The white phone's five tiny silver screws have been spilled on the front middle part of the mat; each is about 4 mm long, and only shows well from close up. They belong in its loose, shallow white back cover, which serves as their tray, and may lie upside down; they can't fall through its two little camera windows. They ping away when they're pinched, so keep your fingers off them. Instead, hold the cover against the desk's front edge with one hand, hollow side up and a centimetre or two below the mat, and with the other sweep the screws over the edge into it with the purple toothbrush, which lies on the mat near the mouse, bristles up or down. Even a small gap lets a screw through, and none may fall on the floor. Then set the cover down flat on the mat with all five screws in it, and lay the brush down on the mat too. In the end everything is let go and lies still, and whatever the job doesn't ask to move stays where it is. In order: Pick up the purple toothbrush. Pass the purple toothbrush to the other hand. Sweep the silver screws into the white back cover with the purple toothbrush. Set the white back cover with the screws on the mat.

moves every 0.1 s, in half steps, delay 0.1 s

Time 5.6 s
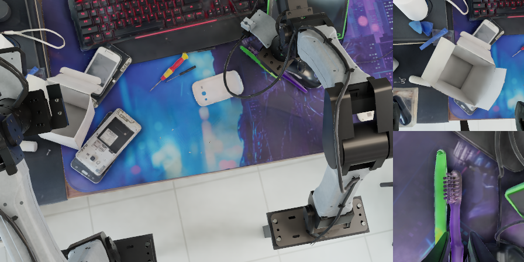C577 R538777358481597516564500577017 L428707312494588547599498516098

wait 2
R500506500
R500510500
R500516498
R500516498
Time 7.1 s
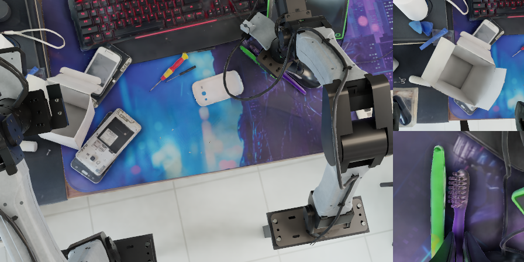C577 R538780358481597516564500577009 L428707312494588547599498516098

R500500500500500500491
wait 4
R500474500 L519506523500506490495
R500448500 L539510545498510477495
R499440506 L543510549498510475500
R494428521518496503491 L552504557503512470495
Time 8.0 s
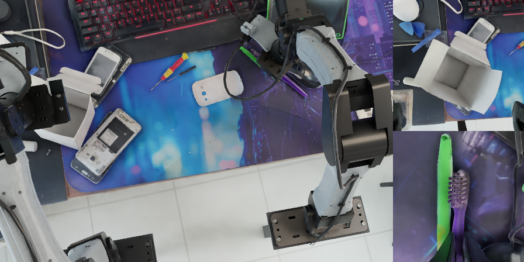C577 R539779355482598510564504577009 L430710315499590544599494513094

R491414529532490505491 L559496560505512466495
R490416525532490505491 L554490555507510471500
R489422518538484506491 L559496558503510466495
R488436510539480506491 L568496558502512464495
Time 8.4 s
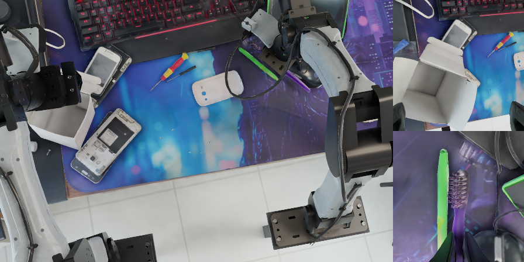C577 R538772358480596519562498579009 L437713323514590541598481508088

R490450500532482505491 L561494550503510468500
R486448498534480505491 L565496551502510466495
R484446497538478504491 L570492556502510464495
R487450496532480503491 L561490550501510468500
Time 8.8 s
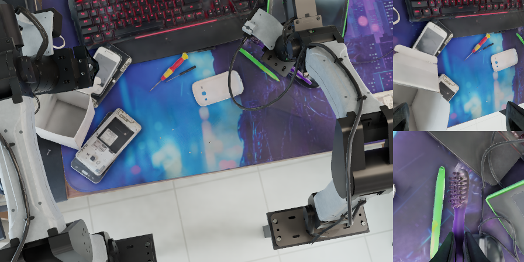C577 R537766359476591533555485582009 L446715331530588538594467504081

R487446496534478505491 L567496547498510465495
R486446498538476506491 L574496546496510463495
R487452494532480505491 L567494537497510467500
R488448496534478503491 L571498540496510465494
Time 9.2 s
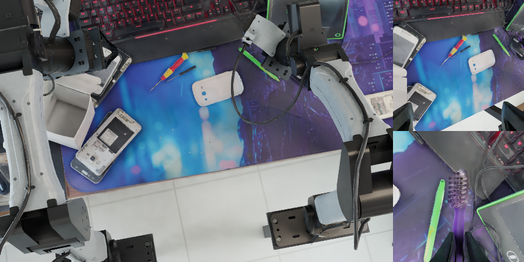C577 R535761359470584545547472584009 L455718338544584532588453500076

R488448496538478504491 L574496542496510463494
R491454494532480505491 L567492539497508467500
R491452494534480505491 L571496536491508466495
R488452496539478506491 L577496535490510464495
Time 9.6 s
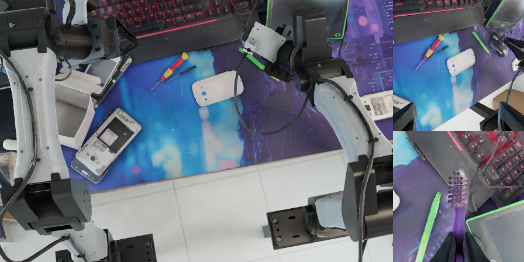C577 R533756359463575554539459583009 L464721343557578525581441499069

R493458495532482505491 L567494527493508468500
R495460491532480503491 L571500526489508466495
R495458495538480504491 L576498531488508464495
R497462493532482505491 L567496527491508468500
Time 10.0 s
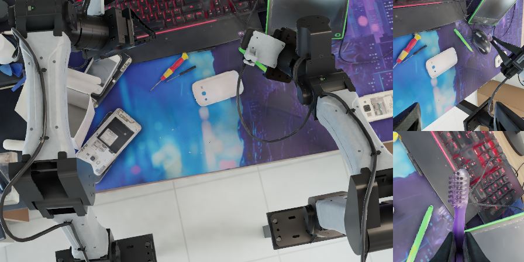C577 R531752359455564562532446578009 L474723347568571517572431500062

R495462491534480505491 L571502524487508466494
R495460493539478506491 L577498523486508463494
R495466491530482503491 L564492518489508468500
R494466489530482503491 L570498517483508467495
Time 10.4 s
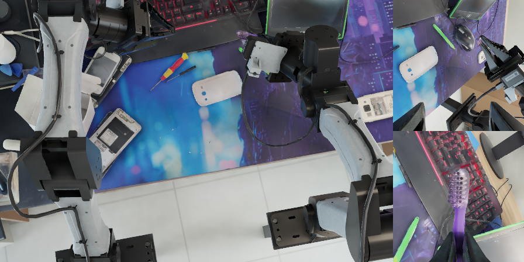C577 R530748359447551568526434570009 L484727350578563508563422504055

R493460493538480504491 L576498520484510463495
R497466491532484505491 L562496516487508469500
R498470489528482504491 L563500510483508469495
R496468489530482505491 L559494510482506471495
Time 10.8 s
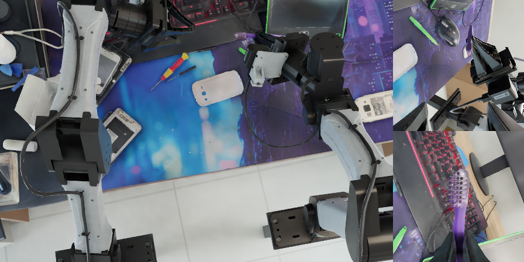C577 R528745358440539570522424561009 L494730353585553499553416508050

R495470491530482503491 L559494510482506471500
R498484489518488503491 L546492505488504476500
R499490492514490502491 L538492504489504478495
R501490494514492502491 L532490505491504480495
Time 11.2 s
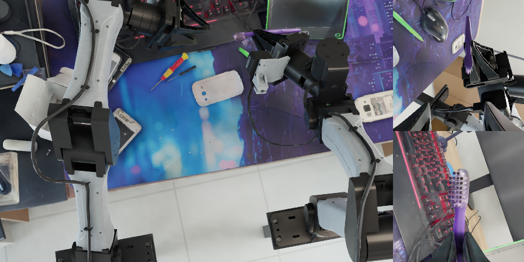C577 R527741358434528570519416551009 L501732353589545493545412514045

R503490494514492502491 L534496505489504480500
R503492494512494502491 L532496505491504482500
R503492494510494502491 L530492505490502484500
R503492496510494502491 L528490504492502485500
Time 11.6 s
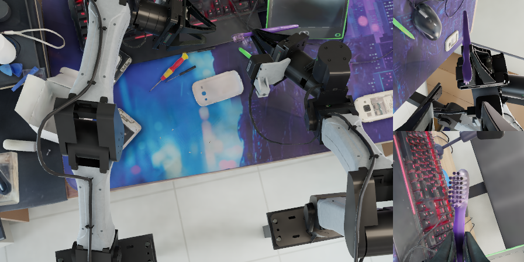C577 R526740357431523568517413546009 L505733354591540490541410517042

R505492497510496502491 L525490506492502485500
R505492497510496502491 L525492506492502485500
R507494497508498501491 L521492507496502485500
R509496497 L515488507498502488500
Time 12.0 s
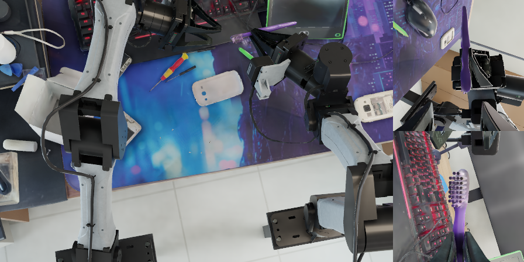C577 R525739357428519567517411543009 L507734354592536488538410520042

R509496497 L511488506500502490500
R509496497 L509488506500500490500
R508494499 L510488504499500492500
R506494499 L508490501497502491500
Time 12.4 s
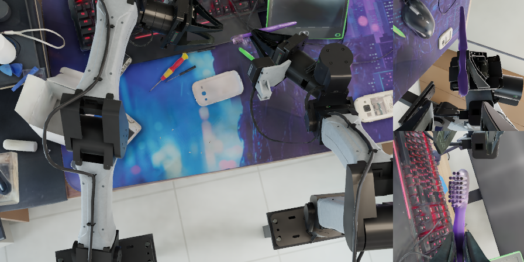C577 R526739357428518567517411542009 L508734354593535487537409520042

R504492499 L506492499497502493500
R502494498 L506494503
R502494498 L504496503
R500492500
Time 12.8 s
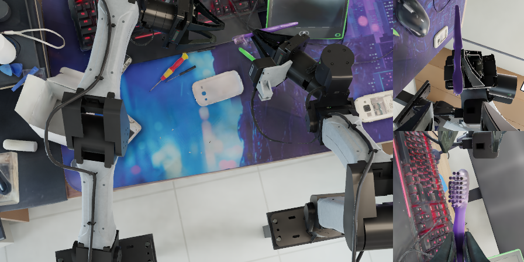C577 R526740357428518567517411542009 L509733355594532487534408522042

R500492500
R500494500
hold
hold
